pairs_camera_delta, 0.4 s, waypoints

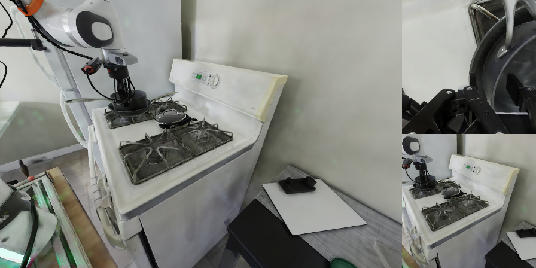R -349 -147 645, -8 80 59, -35 -58 74, 43. Camera 353, 5 -85 -53

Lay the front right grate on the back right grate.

position x=+16 y=-32 z=-41 rotation rx=+0.0 ry=-4.2 rz=-2.9 grip=+43
